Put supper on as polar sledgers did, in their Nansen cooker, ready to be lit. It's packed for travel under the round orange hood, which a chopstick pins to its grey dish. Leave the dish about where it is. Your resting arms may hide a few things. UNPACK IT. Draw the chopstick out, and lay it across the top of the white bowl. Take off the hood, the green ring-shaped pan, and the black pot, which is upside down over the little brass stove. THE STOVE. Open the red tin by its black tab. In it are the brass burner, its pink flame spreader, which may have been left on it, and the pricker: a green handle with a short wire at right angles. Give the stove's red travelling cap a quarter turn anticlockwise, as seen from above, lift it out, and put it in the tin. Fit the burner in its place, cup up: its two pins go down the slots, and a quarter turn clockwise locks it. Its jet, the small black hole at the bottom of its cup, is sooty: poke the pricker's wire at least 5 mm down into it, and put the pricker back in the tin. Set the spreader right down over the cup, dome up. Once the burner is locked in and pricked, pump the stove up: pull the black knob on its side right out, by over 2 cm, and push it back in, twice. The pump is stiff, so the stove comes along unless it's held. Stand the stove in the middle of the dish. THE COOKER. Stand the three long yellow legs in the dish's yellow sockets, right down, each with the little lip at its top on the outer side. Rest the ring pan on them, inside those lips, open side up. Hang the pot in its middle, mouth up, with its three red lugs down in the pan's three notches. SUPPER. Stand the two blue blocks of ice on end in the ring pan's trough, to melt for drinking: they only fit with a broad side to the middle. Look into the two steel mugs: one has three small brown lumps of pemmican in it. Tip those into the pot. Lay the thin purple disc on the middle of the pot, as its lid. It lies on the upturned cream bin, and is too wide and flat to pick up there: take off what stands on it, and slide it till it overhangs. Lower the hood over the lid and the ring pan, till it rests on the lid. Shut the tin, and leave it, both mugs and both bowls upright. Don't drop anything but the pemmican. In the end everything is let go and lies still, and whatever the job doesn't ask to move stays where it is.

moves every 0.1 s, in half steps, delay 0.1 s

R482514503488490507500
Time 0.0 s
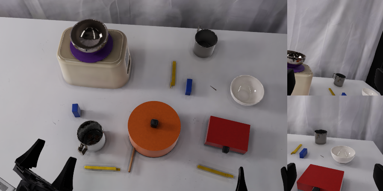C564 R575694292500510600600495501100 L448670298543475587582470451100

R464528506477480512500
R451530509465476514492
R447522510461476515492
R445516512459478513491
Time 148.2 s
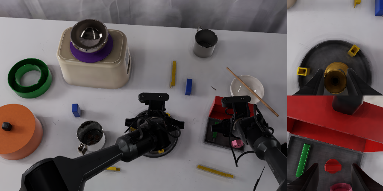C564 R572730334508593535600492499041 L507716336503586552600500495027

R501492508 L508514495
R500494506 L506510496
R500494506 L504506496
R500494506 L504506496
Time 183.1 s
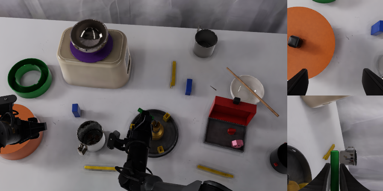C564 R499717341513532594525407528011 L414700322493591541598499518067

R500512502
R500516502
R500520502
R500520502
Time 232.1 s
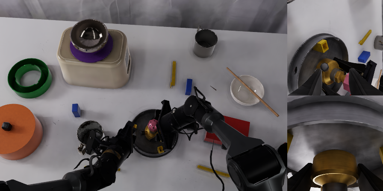C564 R506740331447585501499500400056 L490722326528565570531425558033

L524528502500488498500
L520524503500490498500
L518518501500492500500
L514516501500494500500
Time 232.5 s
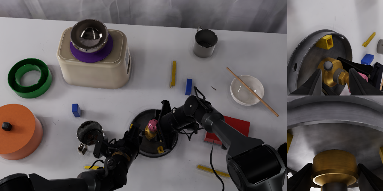C564 R506740331447585501499500400056 L493727326524566571528425560033

L514514501500494500500
L514516501500494500500
L514514501500494500500
L510510501
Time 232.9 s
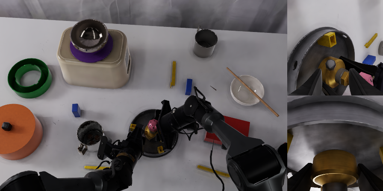C564 R506740331447585501499500400056 L495729326522566572526425561033

L506506502
L504504500
hold
hold
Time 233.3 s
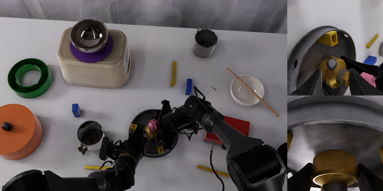C564 R506740331447585501499500400056 L495729326522566572525425561033

hold
hold
hold
hold
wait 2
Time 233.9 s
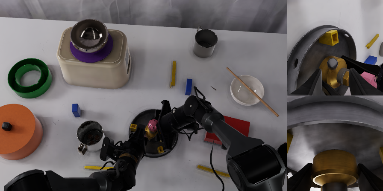C564 R506740331447585501499500400056 L495730326521566572525425561033

hold
L497508508
L495516514500504500500
L495518518
L495516514
L499518508
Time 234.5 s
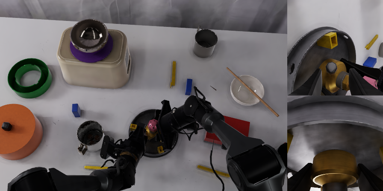C564 R506740331447585501499500400056 L495731329522565573525424560033

L501518508
L501518510
L503516512
L505514512
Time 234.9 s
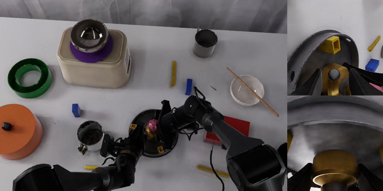C564 R506740331447585501499500400056 L495734330522565573526424560033

L504510506
L502506502
L502504500
L502504500
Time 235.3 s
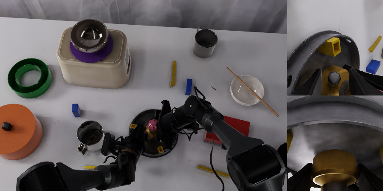C564 R506740331447585501499500400056 L496734331522565573526424560033

L502504500498504500467
L500504498498504500467
L500504498498502500483
L500502500498502500485
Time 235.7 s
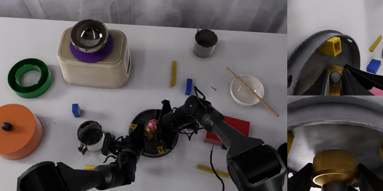C564 R506740332447585501499501400056 L496735331522565572526424560015

L500500500498502500485
L500502500498502500485
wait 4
L488494495
L473486492
L465482488
L463482489
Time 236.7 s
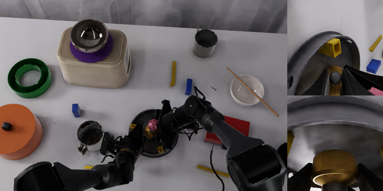C564 R506740332447585501499500400056 L494734330523566572526425561015

L469484488
L477488492
L479490493
L479490493
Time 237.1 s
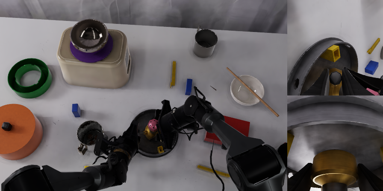C564 R506740332447585501499501400056 L491732329523566571526425561015

L477488492
R504502502 L476486494
R506502504 L474484496
R508502505 L478486500
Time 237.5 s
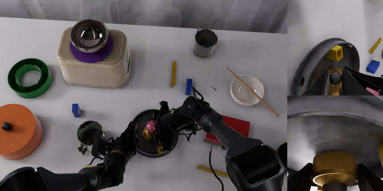C564 R504739330446584499501500400056 L489731328524567570526426562015

R513502507 L480486501
R515504509 L484488503506498502490
R515504509 L484488503506498502490
R517504509 L484488503506498502490
R517504509 L484488503506498502490
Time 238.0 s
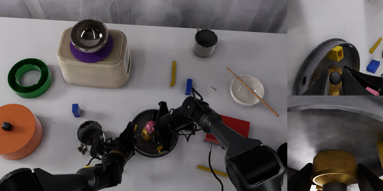C564 R503739330446584499501500400056 L489731328525567570527426562015

R517504509 L484488503506498502490
R517504509 L484488503506498502490
R515504509 L484488503506498502490
R515504509 L484488505506498502490
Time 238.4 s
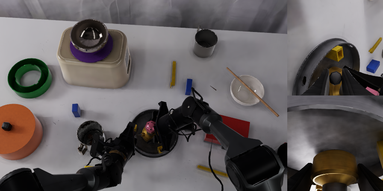C564 R503739330446584499501500400056 L489731327525567570526426562015

R515504509 L484488505506496502490
R515504509 L484488503506496502490
R515504509 L484488503504498504490
R515504509 L484488505506498504490
R513504509 L484488503506498504490
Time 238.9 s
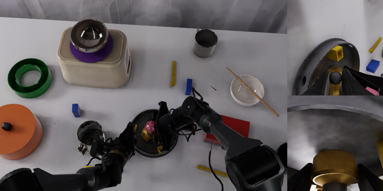C564 R504739330446584499501500400056 L489731328525567570527426562015

R513504507 L484488503506498504490
R513504507 L482488503506498504490
R513504507 L482488503506498504490
R513504509 L482490503506498504490
R513504507 L482490503506498504490
R513504507 L482490503506498504490
R513504509 L497498508504496502490
R513504507 L509506511504496502490
R511504507 L521512515506496502490
R504504504 L525518516504496502490
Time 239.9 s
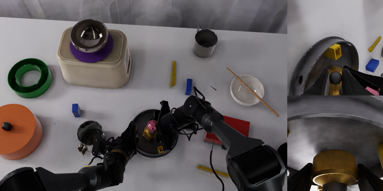C564 R506739331446584500501501400056 L491732329525567570526425561015

R494502500 L513514513504496504490
R485500493 L513516509
R481500489 L515520507
R479500487 L519520507
